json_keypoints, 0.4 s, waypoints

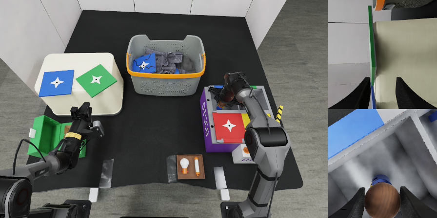R 472 -300 101, 19 -12 -97, -51 -86 1, 37. L 372 281 203, 99 -8 -12, -12 1 -99, 28. Camera -4 -7 857, 50 -2 -87, 1 -100 2
{"right": {"points": [449.0, -285.5, 217.9, 486.3, -274.9, 100.8, 457.3, -324.3, 101.1]}, "left": {"points": [253.7, 290.5, 217.9, 369.4, 280.9, 179.3, 375.4, 280.7, 226.6]}}

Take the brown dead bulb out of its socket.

{"right": {"points": [448.2, -285.8, 213.8, 483.5, -279.4, 97.0, 460.0, -319.8, 97.0]}, "left": {"points": [254.2, 290.7, 217.3, 369.8, 280.7, 178.4, 375.8, 280.4, 225.9]}}
